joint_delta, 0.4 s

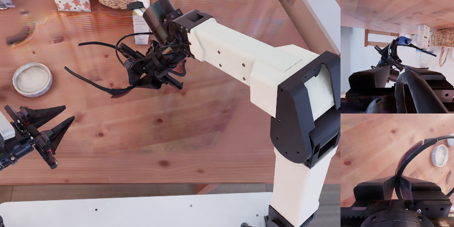R joints 34 114 90 -45 -27 57, 335 16 110, -2 52 -85, 34 80 49, 8. L joints -8 44 6 25 41 7, 236 157 157, 63 -76 -18, 76 65 -8, 30. Camera -2 -2 725, 38 -10 -92, -5 -100 8

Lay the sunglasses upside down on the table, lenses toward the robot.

R454383313679313598492 L458700543743616532499
